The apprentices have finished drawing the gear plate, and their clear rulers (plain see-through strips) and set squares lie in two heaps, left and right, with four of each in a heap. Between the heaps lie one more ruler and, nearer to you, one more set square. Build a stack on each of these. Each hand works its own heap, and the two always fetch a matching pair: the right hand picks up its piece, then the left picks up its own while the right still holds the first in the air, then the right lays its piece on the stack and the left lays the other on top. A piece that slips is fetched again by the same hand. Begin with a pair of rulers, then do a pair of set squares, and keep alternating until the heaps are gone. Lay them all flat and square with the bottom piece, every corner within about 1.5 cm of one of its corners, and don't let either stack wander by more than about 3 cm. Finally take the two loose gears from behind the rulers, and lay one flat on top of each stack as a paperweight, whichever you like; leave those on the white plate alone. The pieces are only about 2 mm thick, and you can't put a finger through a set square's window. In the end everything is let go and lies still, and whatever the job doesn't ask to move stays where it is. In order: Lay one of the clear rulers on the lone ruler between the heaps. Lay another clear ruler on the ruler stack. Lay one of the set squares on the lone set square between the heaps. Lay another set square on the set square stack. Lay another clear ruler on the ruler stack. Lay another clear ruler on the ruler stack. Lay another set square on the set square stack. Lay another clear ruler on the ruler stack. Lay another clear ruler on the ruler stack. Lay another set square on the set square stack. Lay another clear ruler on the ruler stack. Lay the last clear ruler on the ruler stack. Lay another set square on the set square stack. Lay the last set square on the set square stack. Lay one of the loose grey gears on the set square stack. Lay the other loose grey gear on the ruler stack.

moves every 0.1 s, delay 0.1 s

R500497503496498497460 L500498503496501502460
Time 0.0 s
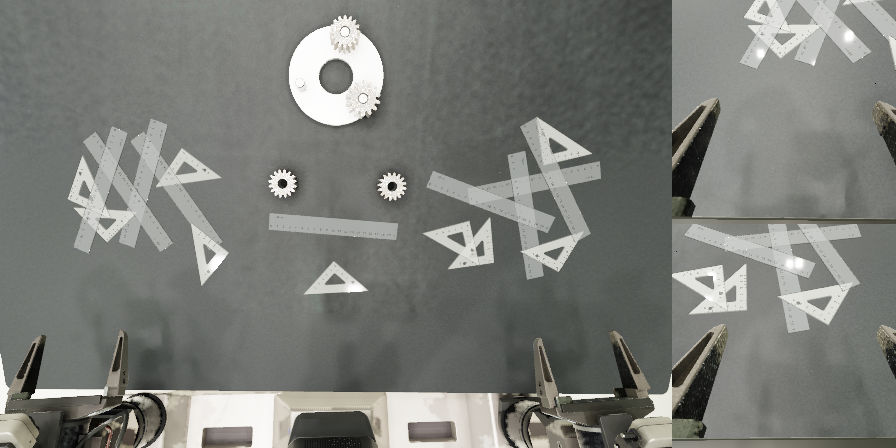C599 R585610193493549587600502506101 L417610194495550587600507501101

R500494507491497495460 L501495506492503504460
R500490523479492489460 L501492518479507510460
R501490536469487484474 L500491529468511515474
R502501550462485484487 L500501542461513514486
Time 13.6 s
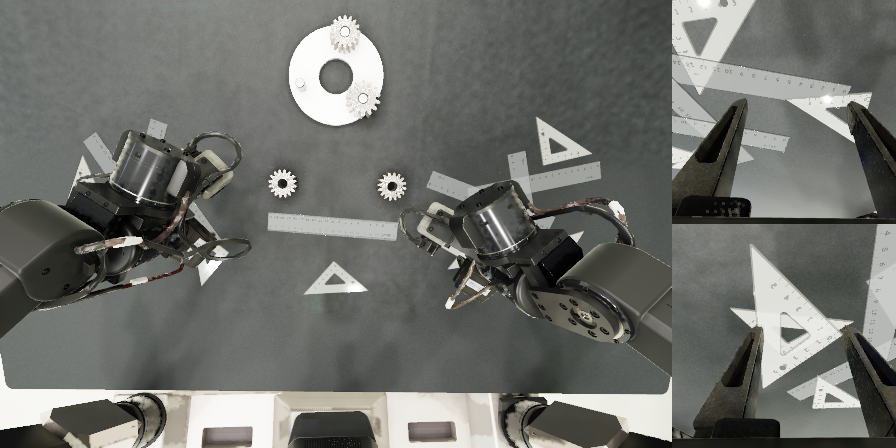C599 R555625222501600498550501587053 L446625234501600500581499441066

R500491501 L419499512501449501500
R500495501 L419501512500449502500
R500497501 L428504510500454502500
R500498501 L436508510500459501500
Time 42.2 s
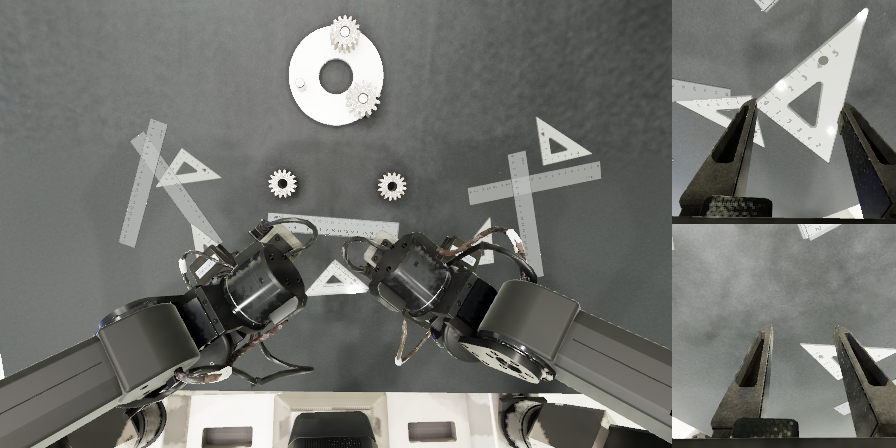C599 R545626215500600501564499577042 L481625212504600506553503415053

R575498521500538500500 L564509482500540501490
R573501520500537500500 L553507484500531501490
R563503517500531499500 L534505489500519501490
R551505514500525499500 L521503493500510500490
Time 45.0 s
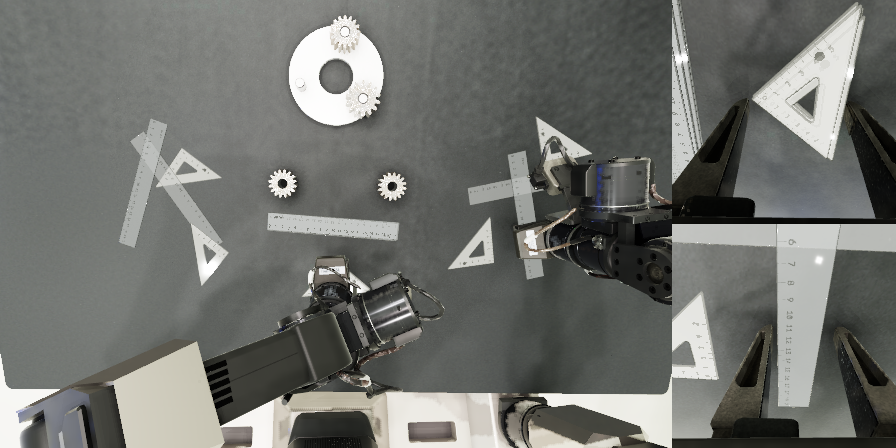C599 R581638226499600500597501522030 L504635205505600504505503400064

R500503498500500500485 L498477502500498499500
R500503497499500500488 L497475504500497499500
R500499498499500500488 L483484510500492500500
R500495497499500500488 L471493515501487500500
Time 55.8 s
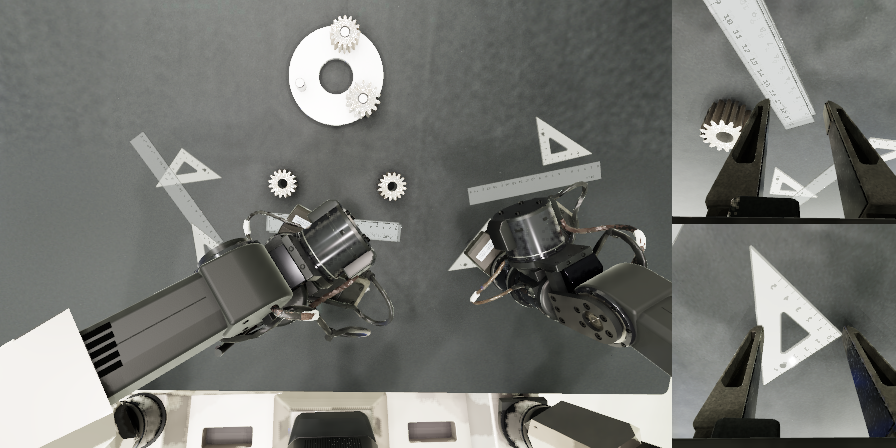C599 R564637214500600499580499440053 L486627223499600501442501419044

R499466503 L428501483499550500517
R499465504 L430503484500548501500
R499474503 L449503489501533500500
R499482503 L465502492500519500500
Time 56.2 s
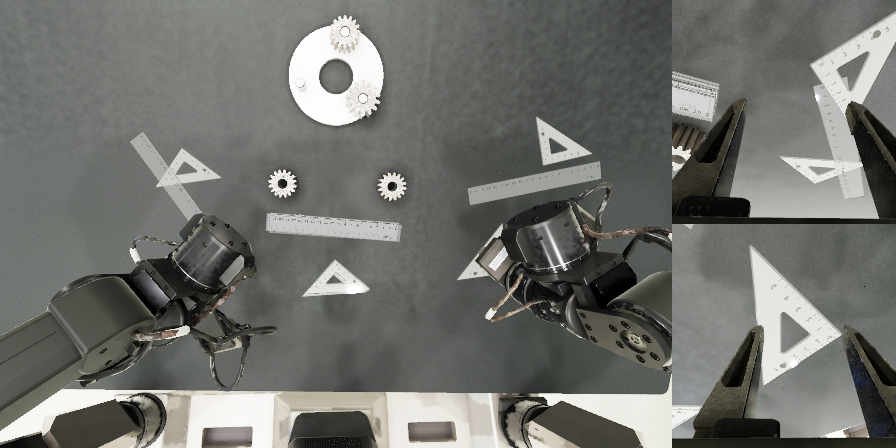C599 R564625214500600499580499440053 L458628216499600500401499485067

R500490502 L484501497500509500500
R499495502 L492501499
R500497501
R500498501
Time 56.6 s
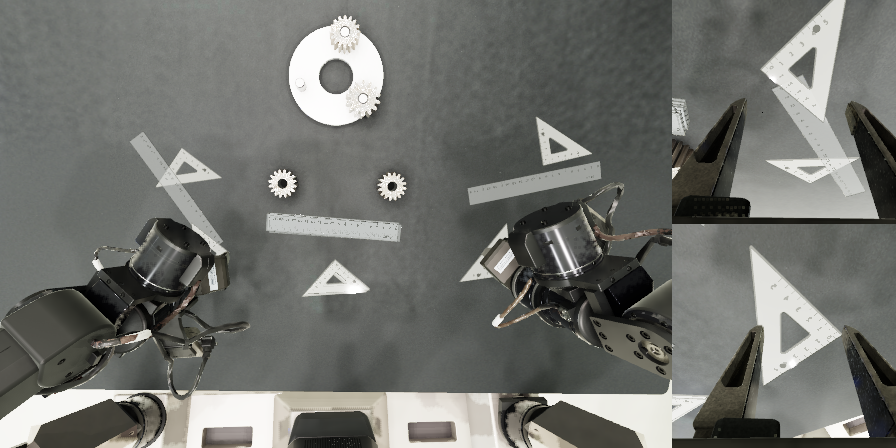C599 R564624214500600499580499440053 L455628216499600500400499493067

R500498501
R500498501
R500498501
hold
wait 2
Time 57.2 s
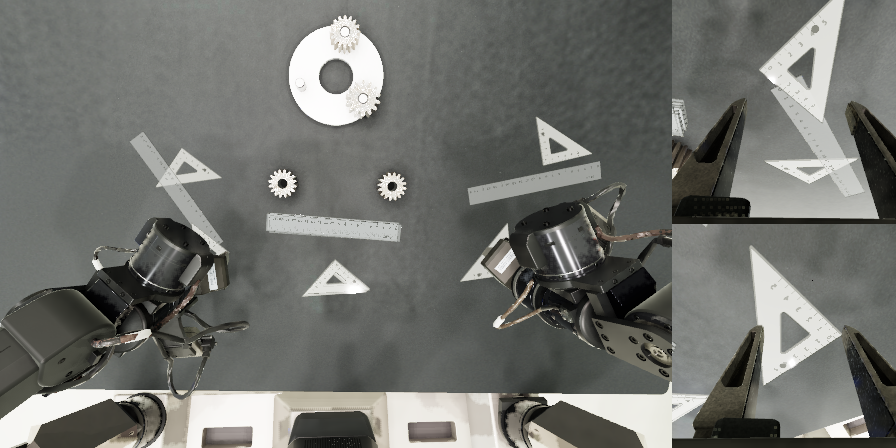C599 R564623215500600500580500440053 L454629215499600500400499493067

hold
R499500500 L500505499
R497500499500498500490 L501510499
R490500498500490500490 L500518499
R483500497500483500490 L499524499
R471502495499473500490 L498522498
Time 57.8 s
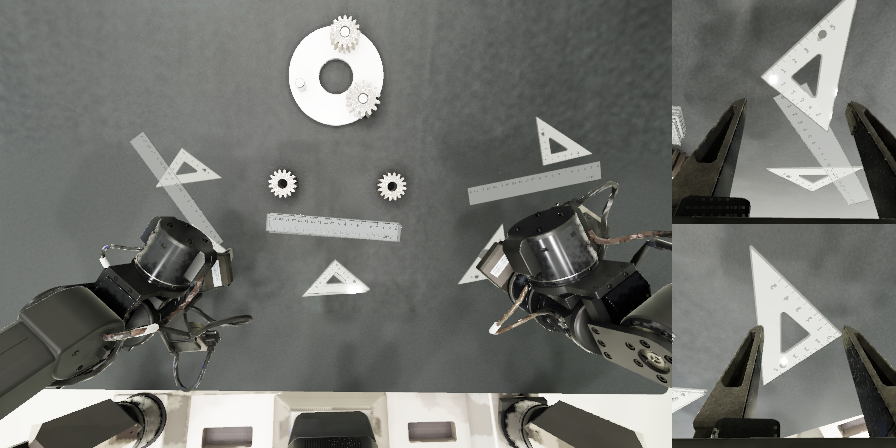C599 R561622214500600501585501447053 L455633216500600501400500493067

R463503493499464499490 L499517498
R456504491499457499490 L500510499
R452504490498454499490 L499506499
R450504490498452499490 L500503499500500500473
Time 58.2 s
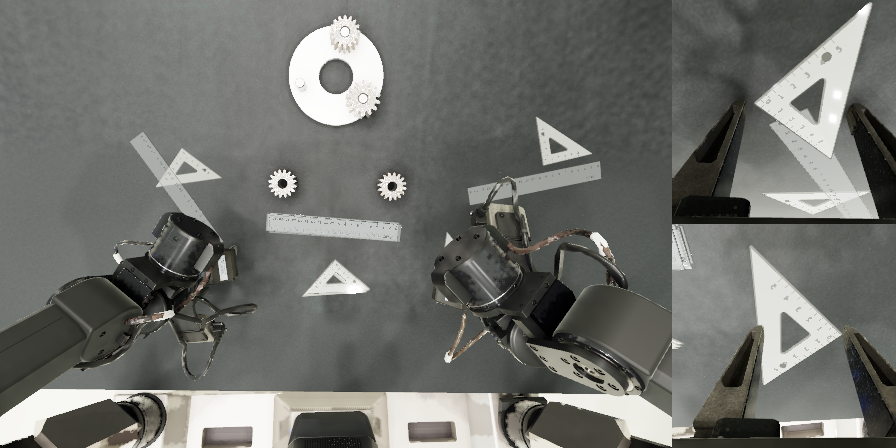C599 R547622212500600501600500498053 L455638216500600500400500493067

R449505490499452499490 L500503499500499500473
R449505490499453499490 L500503499500499500485
R450505490500452498490 L499503498499500500488
R450506490500452498490 L499499498499500501488
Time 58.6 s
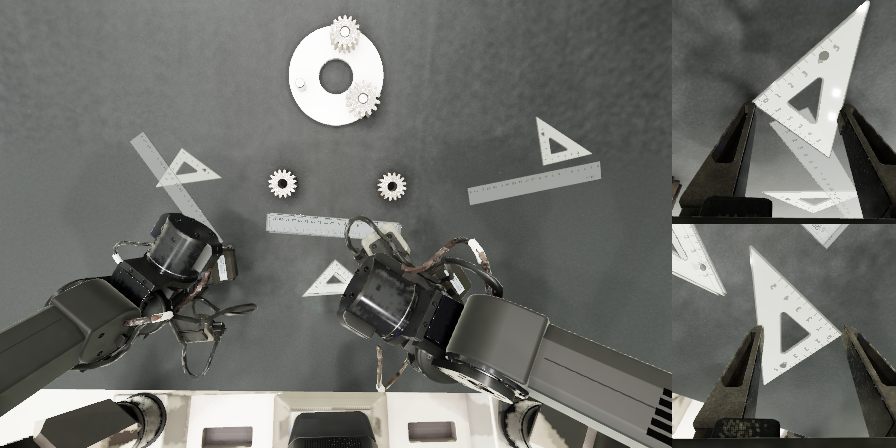C599 R526621210499600501572500570053 L455638216501600501400501493053

R450506489499453499490 L499495498499500501488
R456509490499457499490 L500483499
R461511491500461499490 L501472501
R473513493500471498490 L497465504
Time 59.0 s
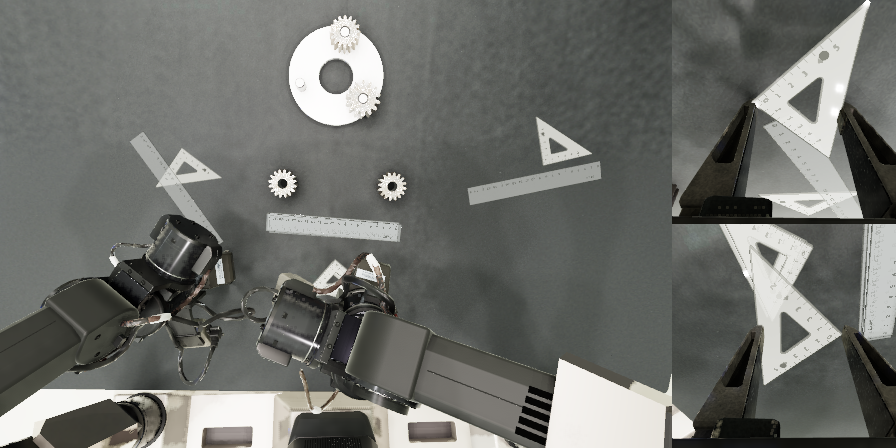C599 R509623207499600501516499599053 L454634214498600498400498493053

R481513494500479498490 L492464504
R490511496500488499490 L485473504
R495508497499494499490 L481481504
R498504499 L485490503
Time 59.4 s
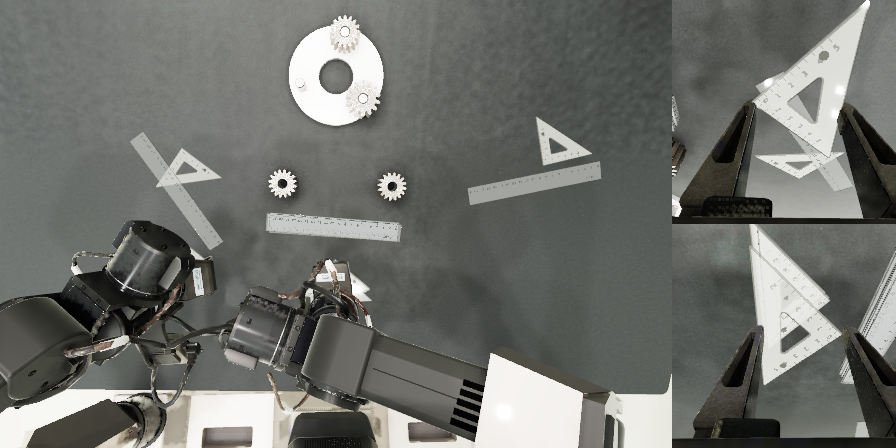C599 R504625206499600501496499600053 L450625215499600499400499494053

R500504499 L492494502
R500503499 L498497501
R500503499 L499498501
R500503499
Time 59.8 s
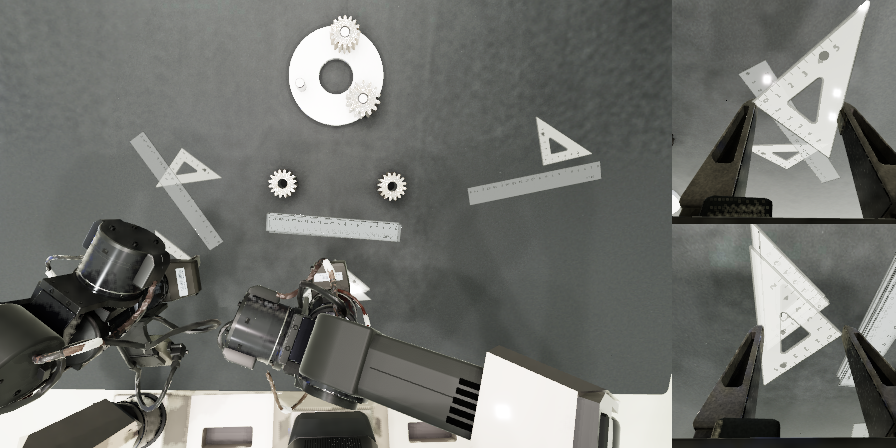C599 R504626206500600501495499600053 L447623215500600500400500493053

R500502499
hold
hold
hold
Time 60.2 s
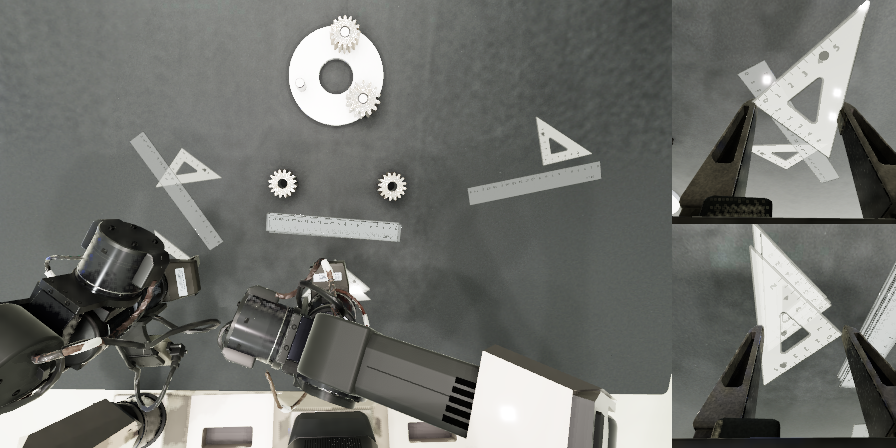C599 R503626206500600501494499600053 L447623215499600500400499493053

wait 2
R500505500 L501500500
R500509499 L500499500
R501515499 L500499500
R502519500
R502516500
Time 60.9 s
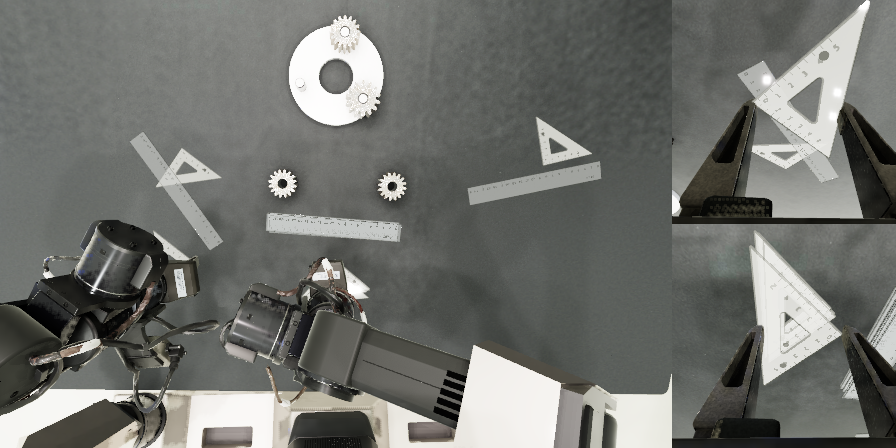C599 R503631205499600501494499600053 L447623215499600500400499493053

R501512500
R500507500
R501505500
R501503500500500500514
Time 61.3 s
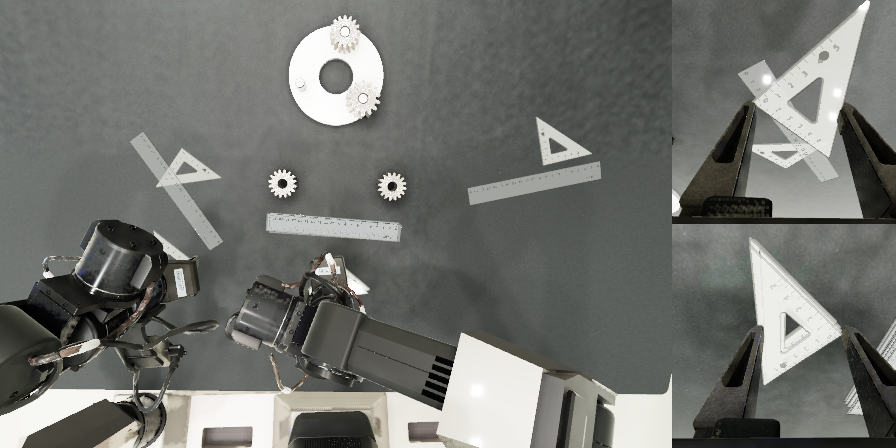C599 R503634205500600501494499600053 L447623215499600500400499493053

R501502500500501500512
R501500500500501500507
hold
R501491501
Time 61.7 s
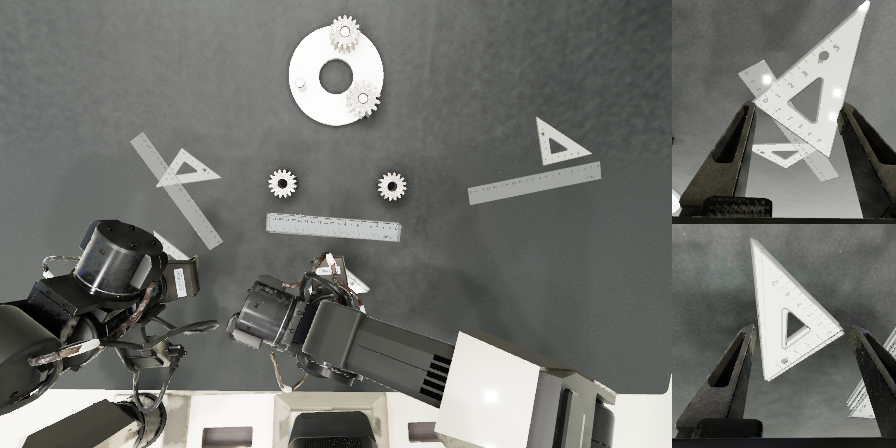C599 R503635205500600501494499600064 L447623215499600500400499493053

R501484501
R501478502
R502474503
R515478510501499502500 L505500499500496500490
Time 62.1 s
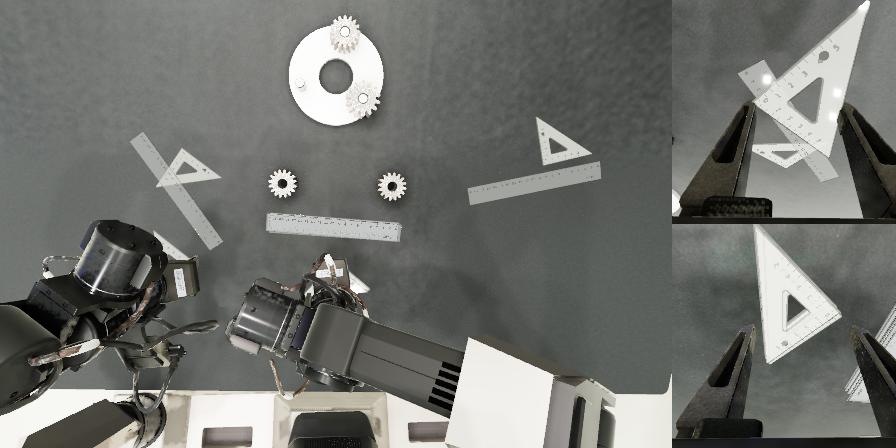C599 R504630205502600499494501600064 L447623215499600500400499493053

R527484516 L509500498500493500490
R547490524501499501477 L530501495500479500490
R559493530501499501477 L547502491499466500490
R569494534501500500488 L565507487498461499490
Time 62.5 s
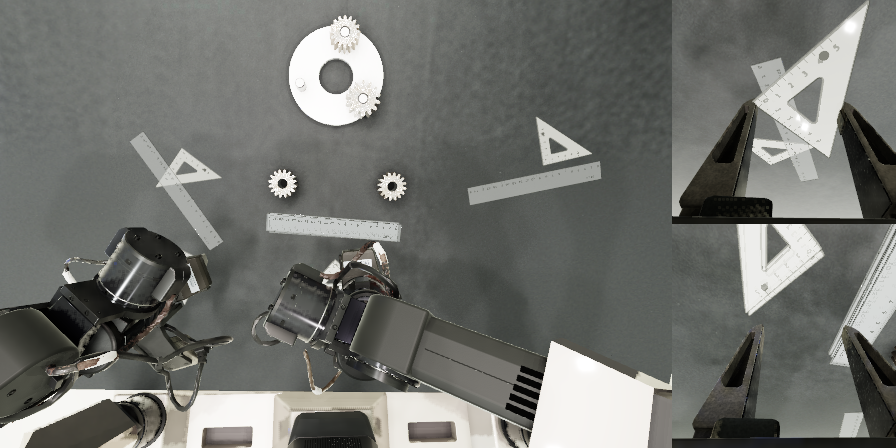C599 R516626211501600500489500599048 L454622215500600501406500465053

R572493535501500501500 L571512485497455500490
R573494535501500501500 L576514484497454500490
R574494535 L576515484497454500490
R573495535502501500500 L571512485498457500490
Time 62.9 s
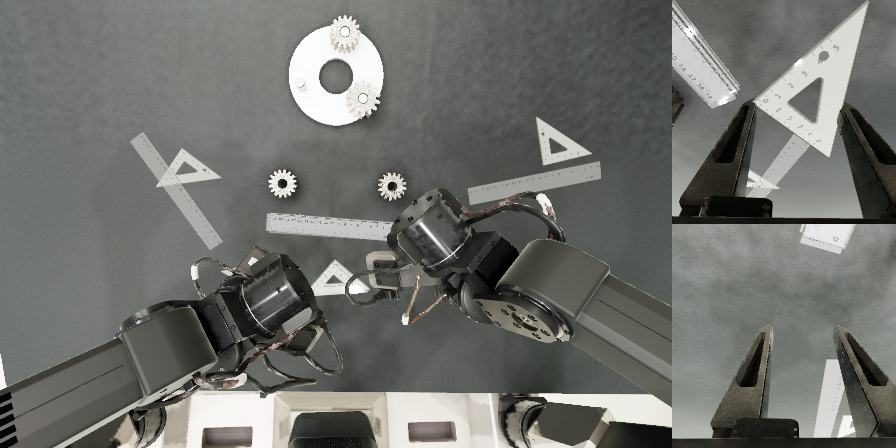C599 R544626224500600498484502599042 L480624210502600499454500411053

R573496534502500500500 L565509486498461500490
R568500532502500500500 L546506489499475500490
R564503531 L528505493500487500490
R548505524501502499500 L511503496499494501490
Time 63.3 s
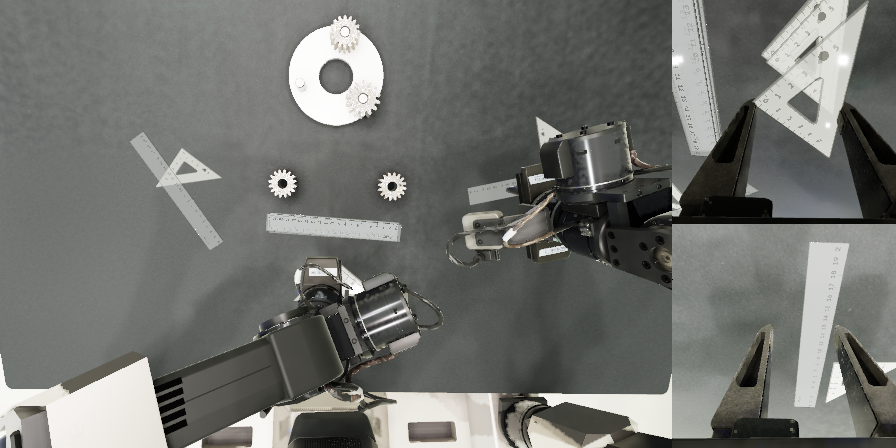C599 R571626236499600499480501598042 L502627206503600499502499400053

R536507517500501498500 L505501499
R518507509
R509504504 L500500499
R503502502
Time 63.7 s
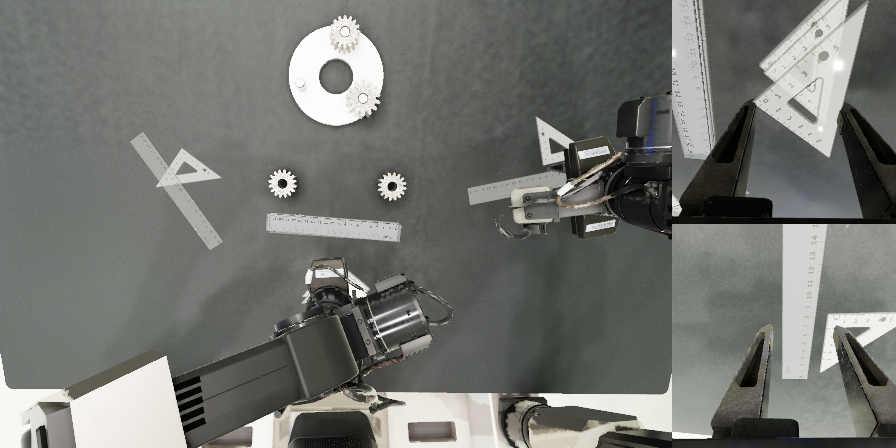C599 R583628242500600499481501598042 L503626206503600499506498400053

hold
hold
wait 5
L500505500
L500509500
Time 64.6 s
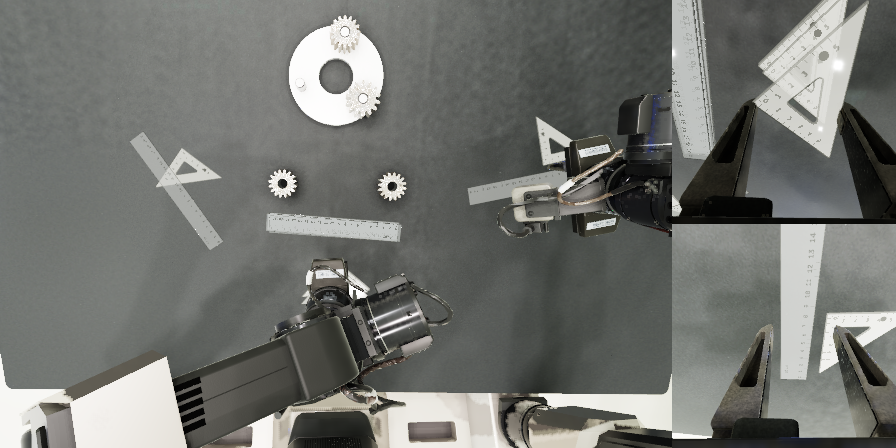C599 R584628243500600499481501598042 L503627205503600499506498400053

L500515500
L500519500
R499505500 L499517501
R499510500 L498514500
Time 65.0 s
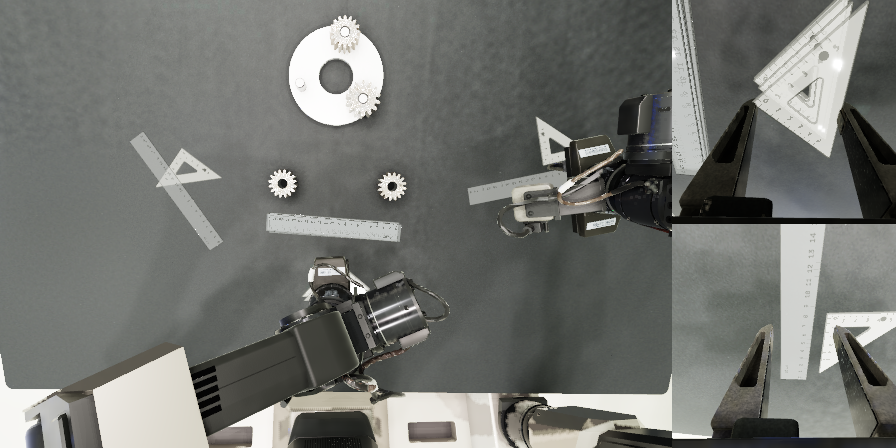C599 R584629243500600500481500598042 L504632205503600499505499400053

R499519499 L499508501
R499525498 L499505500
R500522497 L500503501500501500514
R500518497 L500502501500501500512
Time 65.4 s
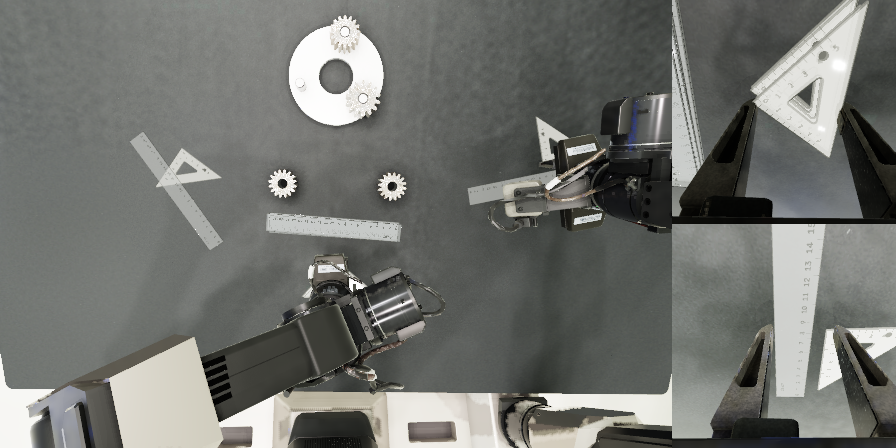C599 R584635244500600500481500598042 L504634205503600499505499400055

R500511498 L500501501500500500507
R500507498
R500503498500500500472 L500492501
R500504498500500500472 L500485501
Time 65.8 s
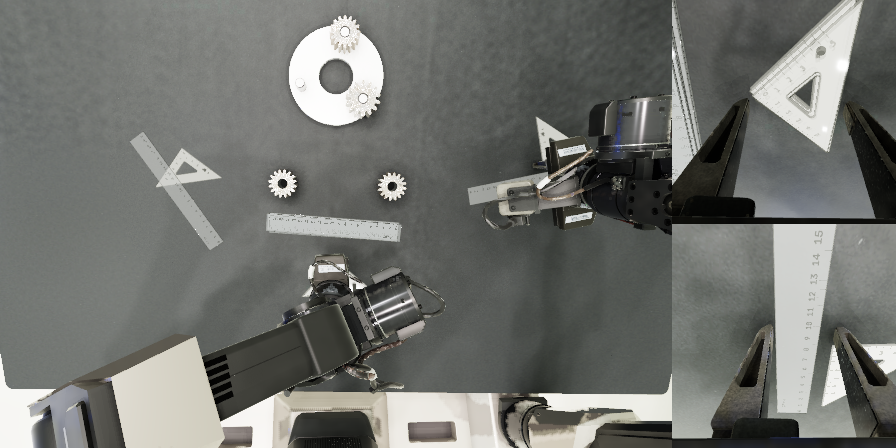C599 R584638243500600500481500598036 L503634205502600498505498400064

R500504500500500500485 L498480503501497500500
R499504500500500500488 L496479504501494499500
R499499500500500500488 L482486511501481499500
R500495500500500500488 L470493518501469499500
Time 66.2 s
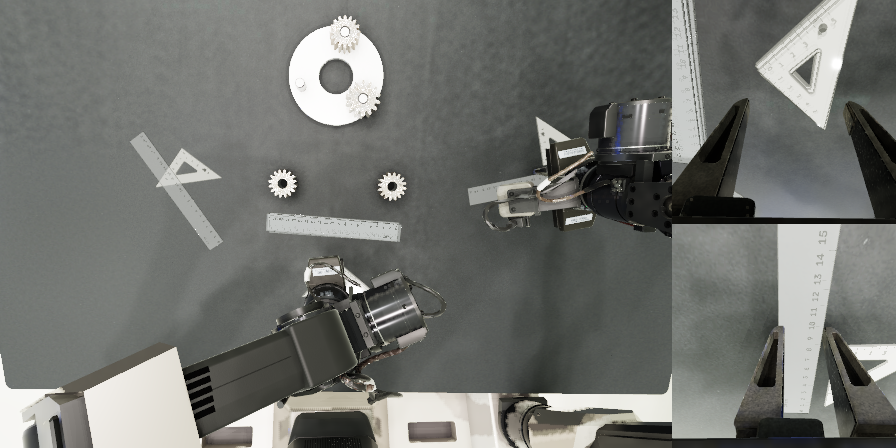C599 R584638243500600500481500598027 L502629206502600498513498401064

R500484500 L452494527501456501477
R499473501 L442492532501446501477
R499466502 L437489535501442500488
R500464502 L436487536501442500500
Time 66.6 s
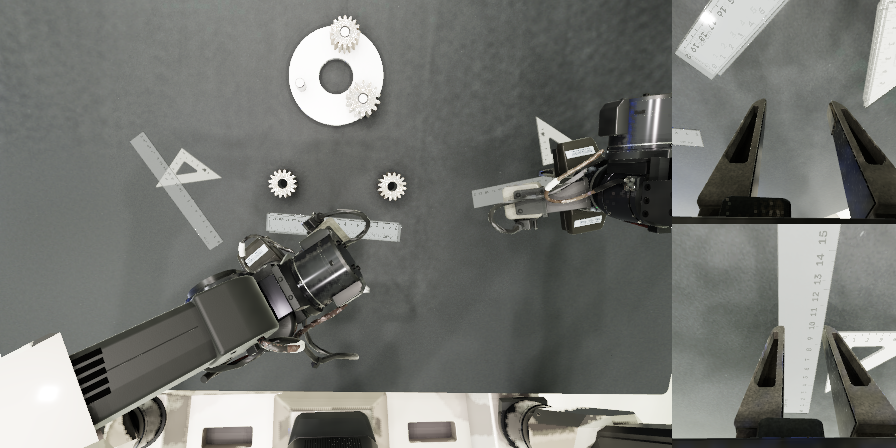C599 R584631242501600498481502598027 L481627217500600500579500438041

R500473502 L436491536501442500500
R500481502 L435497535501441500500
R499490501 L438502532501445501500
R499495500 L442505530500448502500
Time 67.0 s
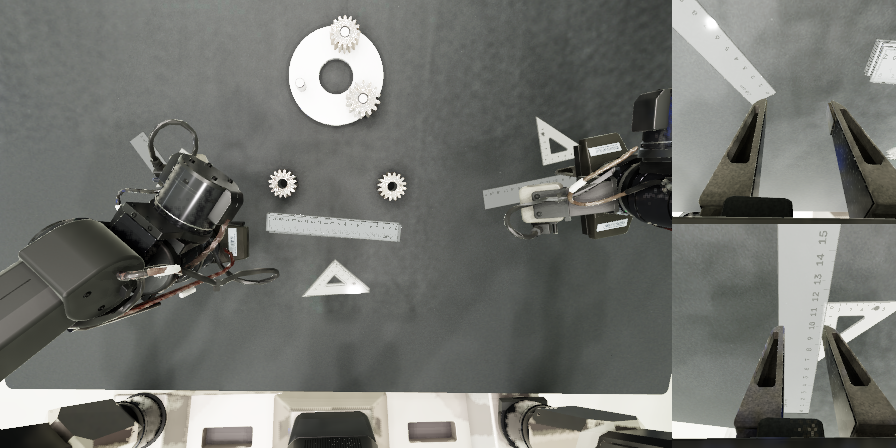C599 R584624243500600499481501598027 L457626230500600500599499516041

R500497500 L457507522500462501500
R500498499 L470507516500476501500
R500498499 L486504508500488500500
R500498500 L495502504500496500500
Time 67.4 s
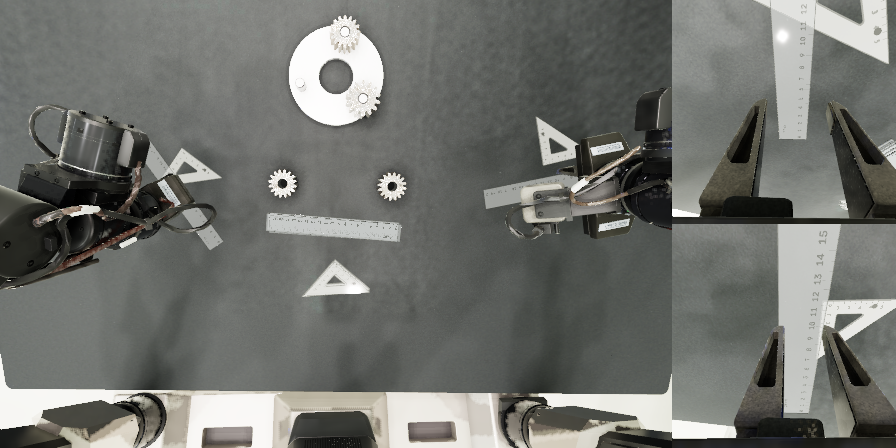C599 R584624243500600499481501598027 L445628236500600500586501552041

L499500502
hold
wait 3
R498500499 L501505500
R496500499 L502510499
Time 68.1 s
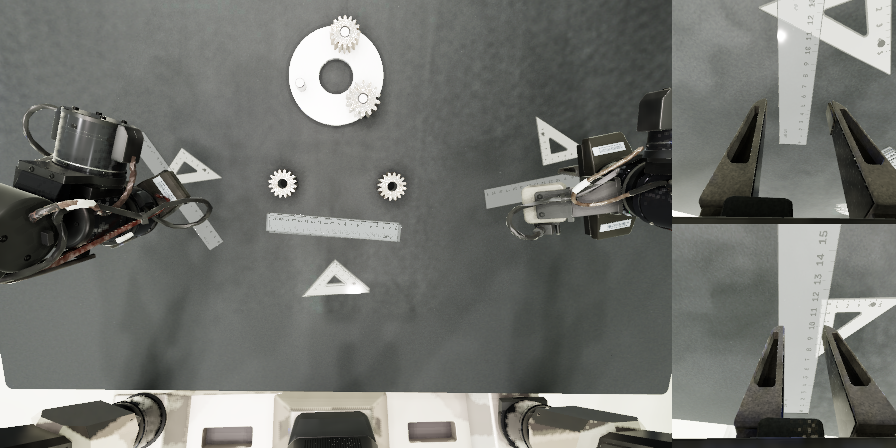C599 R584623243500600500481500598027 L444629237500600501584500554041

R487500497499501501490 L502518496
R480500495 L502525495
R466500492499502500490 L501522495
R456501489499503500490 L500518496
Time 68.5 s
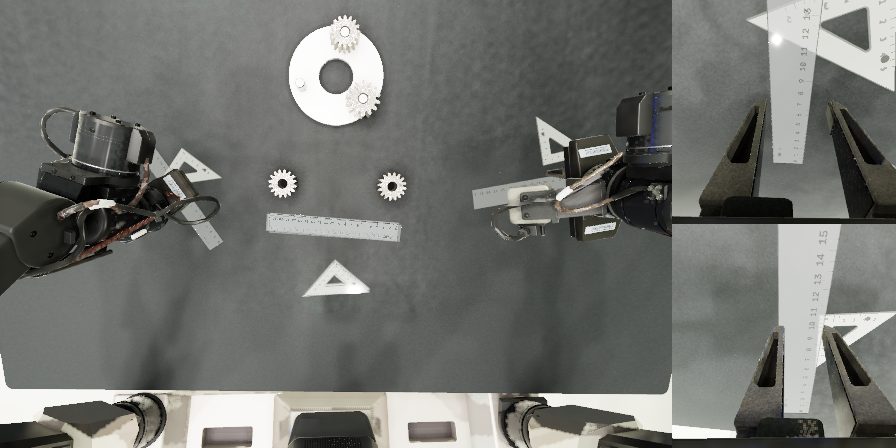C599 R576623242501600500486500599027 L445636237500600501584500554041

R446501487499503501490 L499511498
R442502485498503500490 L499506498
R438503485498503500490 L499504498500500501472
R437504486498503501490 L500503498500500501472
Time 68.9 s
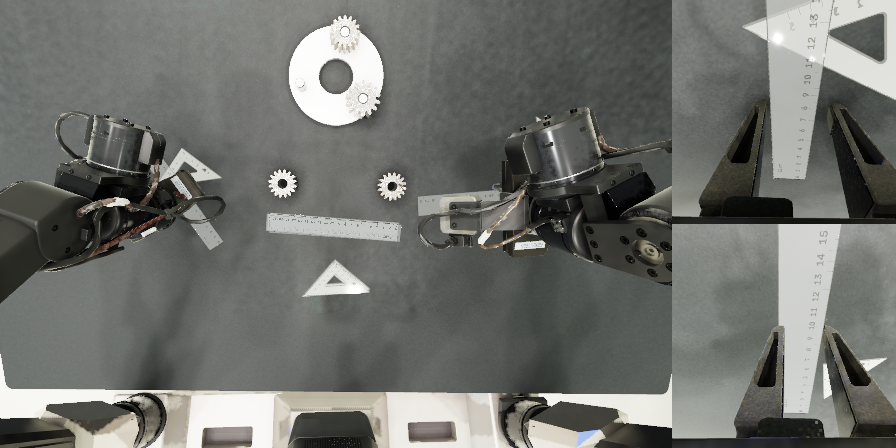C599 R555622237500600499495501600027 L445638237500600501584499554029

R437504486498502501490 L500503497499500500485
R438505486498503500490 L500503497499500500488
R437505485498503499490 L499499497499500501488
R437506485498503499490 L500494497499500501488
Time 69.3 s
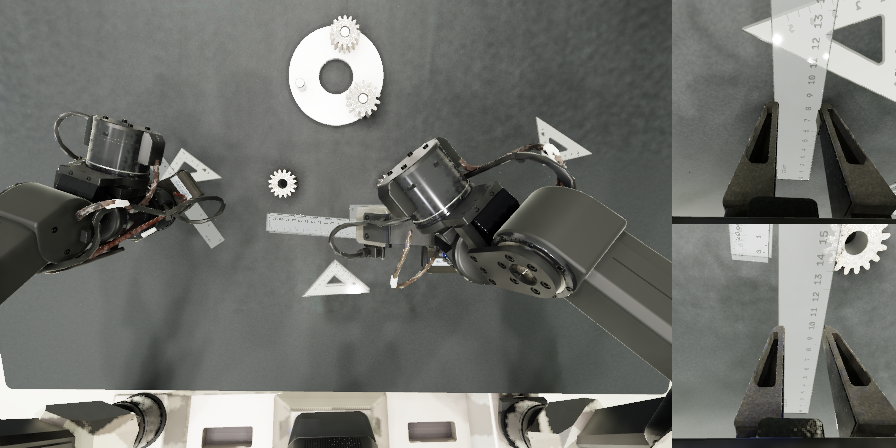C599 R531621232499600498503502600027 L445638237500600502584499554027

R440510486499502501490 L500482498
R445513487501502503490 L500472501
R459514490502501502490 L501466504
R469512492502501502490 L501465503
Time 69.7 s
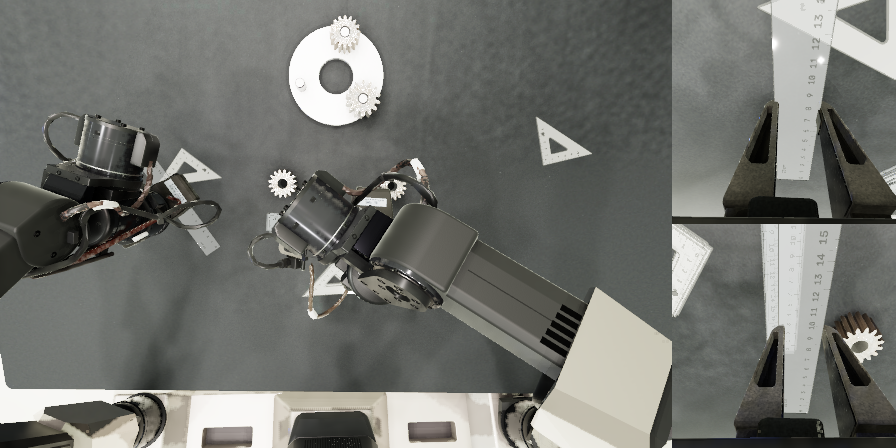C599 R512623228496600499508501600027 L444633235499600499584502554027

R482510495 L501473502
R491507498 L501481502
R496504499 L500490502
R498503499 L500496501
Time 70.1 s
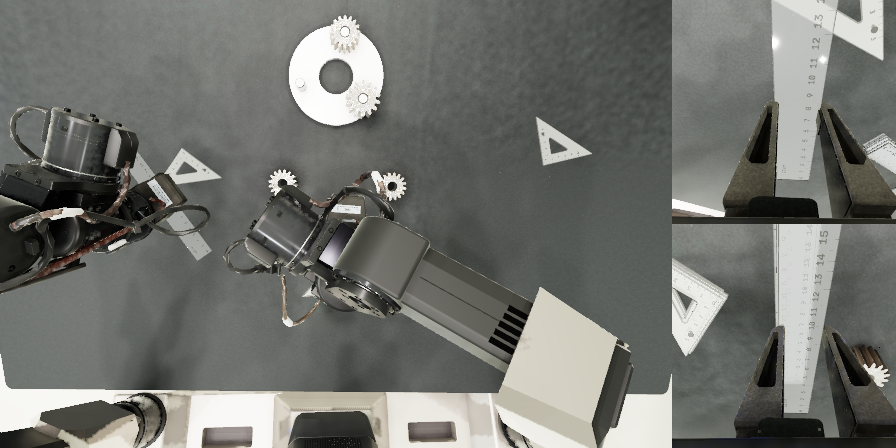C599 R506626227494600501509500600027 L445624236499600500584501554027

R499502499
R499502499
R499502499 L500498501
R499502499 L500498501
R499502499
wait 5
R500503500
R500506500499500499490
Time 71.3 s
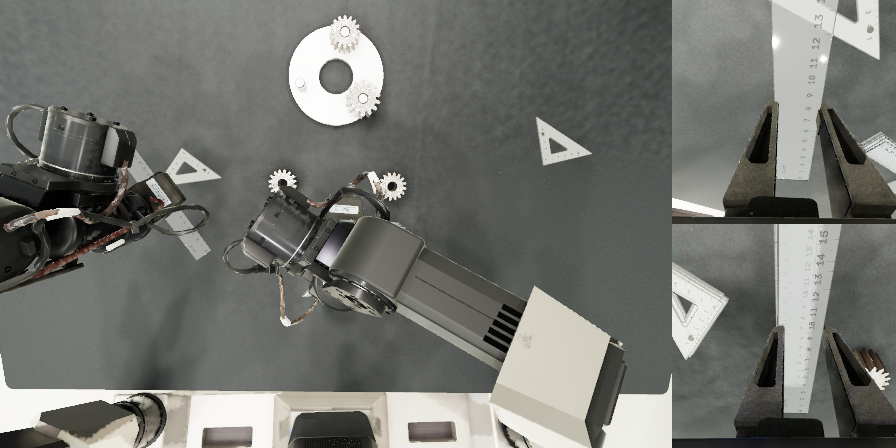C599 R506627226495600501509499600027 L445623236499600500584500554027

R501509499498500498490
R500512500497500498490
R500512500
R501510501
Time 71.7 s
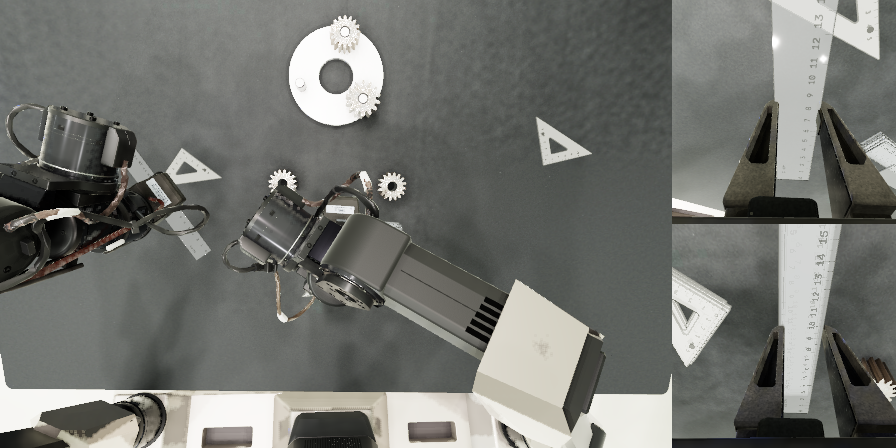C599 R505630226497600499508501600027 L445623236499600500584500554027

R501506501499500499490
R501503501
R501502501499500500514
R501502501499500500512
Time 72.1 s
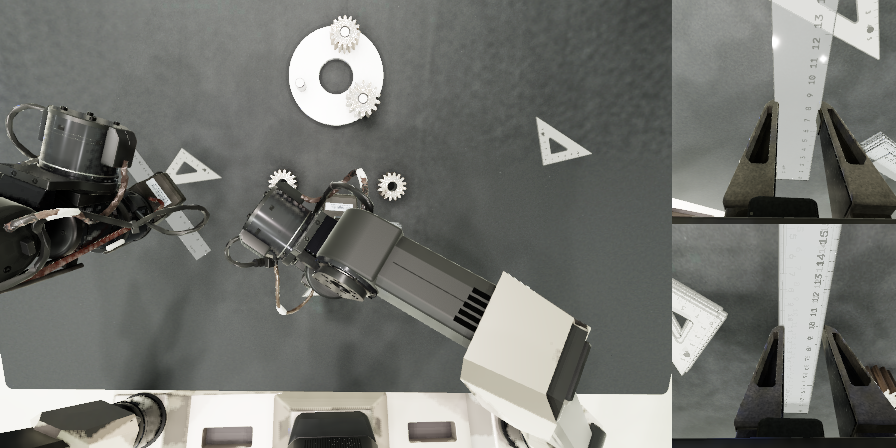C599 R505632226498600498508502600030 L445623236499600500584500554027

R501500501500500500508
R501499501
R501493501501500501500
R501487501502500502500
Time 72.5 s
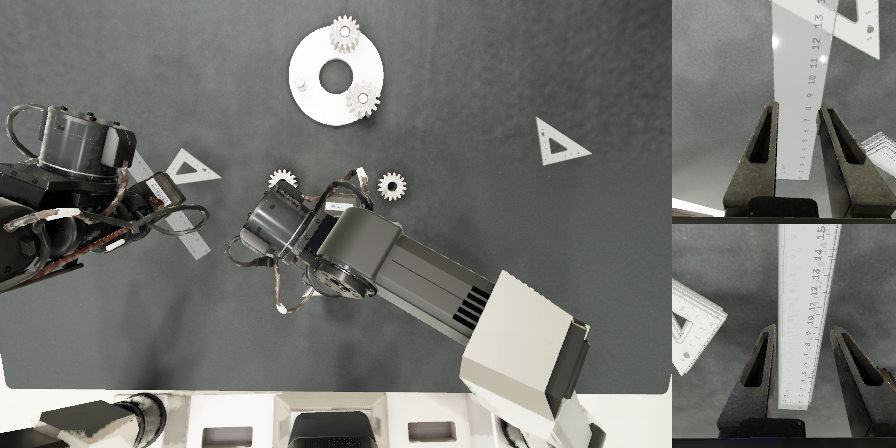C599 R505632226498600498508503600038 L445623236499600500584500554027

R502482502502502503500
R502478503503503504500
R507482504501508502500
R511486505500513501500
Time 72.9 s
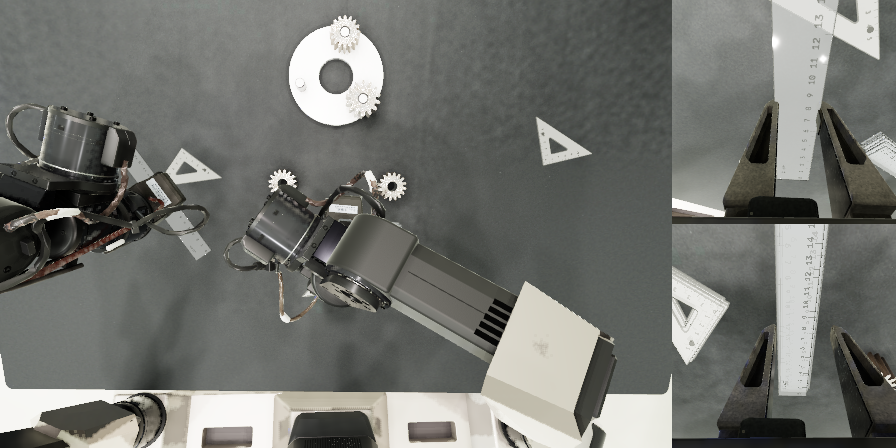C599 R506627226495600500514501599038 L445623236499600500584500554027

R520492508498523499529
R528495511496531497529
R539497515496540497516
R542497517499547499500
